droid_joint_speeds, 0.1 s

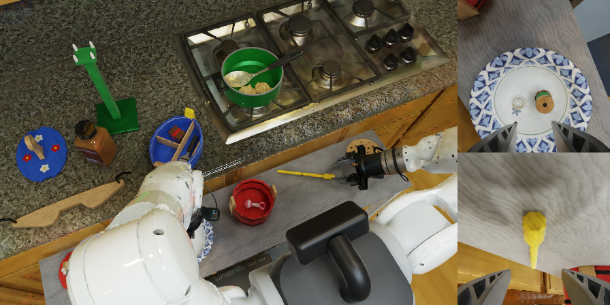R joints 75 -23 -142 -105 -116 40 -26, 271 -317 -55, 42 65 -63, -84 54 0, 40. L joints -73 -78 81 -133 -63 0 -34, 275 183 33, 1 0 -100, -89 46 -1, 29. Camera 1 194 977, 42 -20 -89, -43 -90 0

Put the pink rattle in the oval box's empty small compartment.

[0.01, 0.00, -0.01, 0.00, 0.00, -0.01, 0.00, 0.52, 0.17, -0.37, -0.90, 0.07, -0.77, 0.43, 0.02, 0.67]
